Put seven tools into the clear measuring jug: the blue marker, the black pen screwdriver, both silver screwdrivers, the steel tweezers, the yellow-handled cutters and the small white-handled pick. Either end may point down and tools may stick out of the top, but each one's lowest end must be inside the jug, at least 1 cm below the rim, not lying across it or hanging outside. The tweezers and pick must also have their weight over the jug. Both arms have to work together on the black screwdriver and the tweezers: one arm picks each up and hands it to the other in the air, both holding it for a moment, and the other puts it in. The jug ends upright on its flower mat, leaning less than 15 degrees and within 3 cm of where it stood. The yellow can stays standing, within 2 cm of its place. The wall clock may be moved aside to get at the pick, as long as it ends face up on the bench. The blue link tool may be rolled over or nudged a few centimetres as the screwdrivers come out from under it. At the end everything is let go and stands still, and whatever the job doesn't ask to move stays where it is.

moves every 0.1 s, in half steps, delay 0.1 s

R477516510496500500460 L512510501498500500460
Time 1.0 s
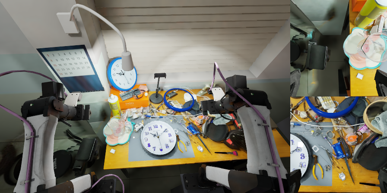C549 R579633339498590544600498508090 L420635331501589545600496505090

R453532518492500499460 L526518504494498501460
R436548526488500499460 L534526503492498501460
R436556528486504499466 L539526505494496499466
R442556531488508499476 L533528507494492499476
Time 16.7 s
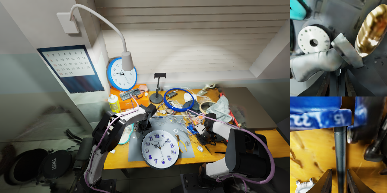C549 R590706322513599503592487538015 L494708343494600502594505534015

R500500498498500500495 L498504502500500502495
R500500498498500500495 L496504498500500502495
R500500498498500500495 L496504498500500502495
R500500498498500500495 L494504497498500502495
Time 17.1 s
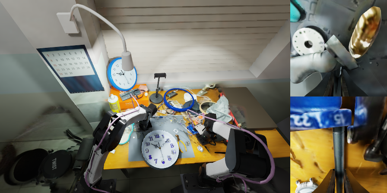C549 R590706322513599503592487538009 L495708343494600503594505533006

R500500498498500500495 L492504495498500502495
R500500498498500500495 L492504495498500502495
R500500498498500500508 L492504495498500502495
R507484485 L495502486498516502508
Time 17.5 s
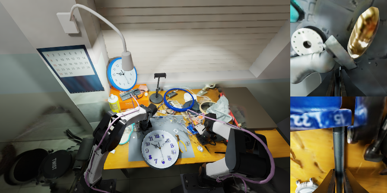C549 R590706322513599502592487538009 L495708343494600503594504533006

R516470473500500500500 L498498478496534504500
R514440475 L500490474496542504500
R509416487 L500482474496544504500
R502408496 L501476470496542502500
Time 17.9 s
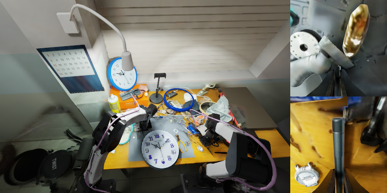C549 R593700319513599501592488537009 L495708343494600505598505520006

R500432498 L499476468494532503500
R495462492 L499458468492528501500
R495484488 L502442472492524501500
R498488496 L502432474494524499500
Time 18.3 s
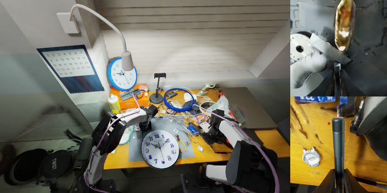C549 R592693318513599500592488538009 L494708340491600504599509505006

R500488504 L508422481497520494500
R501488508508500497500 L515416491501518492500
R501488510508500497500 L518412496503514490500
R503488510508500497500 L520414500505514488500
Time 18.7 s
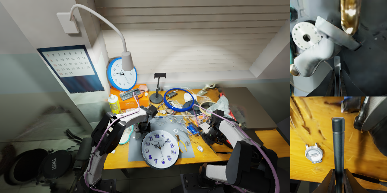C549 R592692318513599500592488538009 L493705339489599501599511498006

R503492508 L520418498505512488500
R501496506 L518418496505512488500
R501498506 L518418496505510488500
R501498506 L520422496505508488500
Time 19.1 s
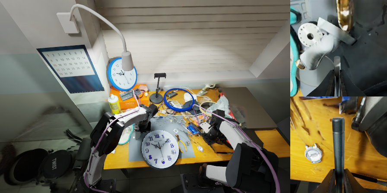C549 R592691318513599502592487538009 L493702339489599501599511494006

R501498506 L520428498505506488500
R500498504 L520434498505504488500
R500500504 L518438496505504488500
L518440496505504488500
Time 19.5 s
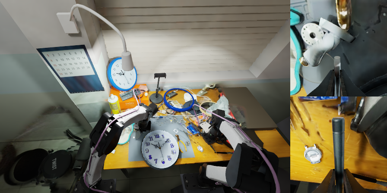C549 R593691318513599502592487538009 L493701339489599501599511492006

L520440496507504487500
L518444498507502487500
L514460499505502492500
L506482499
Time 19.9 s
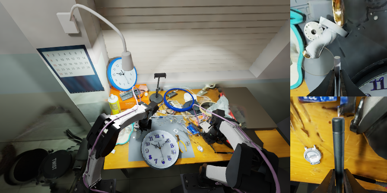C549 R593691319514599503592486538009 L495693339494600505599506491006

hold
L498508498
L500508500
L500508500
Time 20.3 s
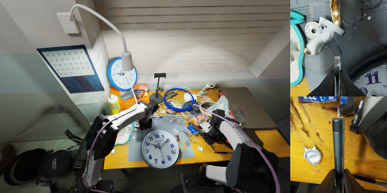C549 R593691319514599503592486538009 L495692338495600505599506491006

L500508500
L500508500
L500508500
L500508500
L500508500
L500506500
L500476498500508498500
L500446496502516498500
L499416492502524496500
L501420494503520494500
L495404490505524492500
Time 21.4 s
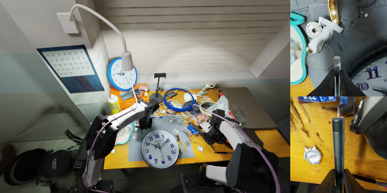C549 R593691319514599503592486538009 L496687338495600505598506483006

L489398487503528492500
L487388487503532492500
R476484504496508504500 L464406497505532492500
R453466508493516509500 L436432501505532494500
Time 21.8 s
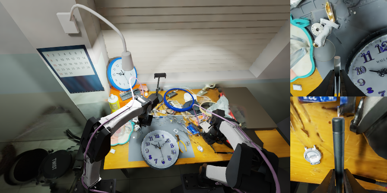C549 R592691319513599503592487537009 L496674337500600507595503469006

R433450512489524513500 L412456506503532494500
R448462502487524513500 L428472504502524496500
R443468491483528515500 L434482508503526494500
R437466485479532516500 L433486510503528494500
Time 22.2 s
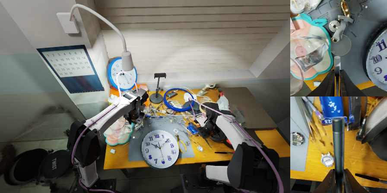C549 R584683324510600501595490530009 L483670339501600507591502459006

R423456493479532518500 L421488511505532492500
R441466491483528513500 L437482515507524491500
R443470487481530514500 L439482517509526489500
R437472485477532516500 L439484519509530489500
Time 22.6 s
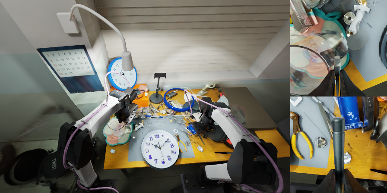C549 R574677326504600496598497520009 L471671340503600506586501449006

R423466495477534518500 L427488516509532489500
R441474495483528513500 L441484515509524491500
R437478491481532514500 L459494512511522491500
R431478490477534516500 L471506511509522491500
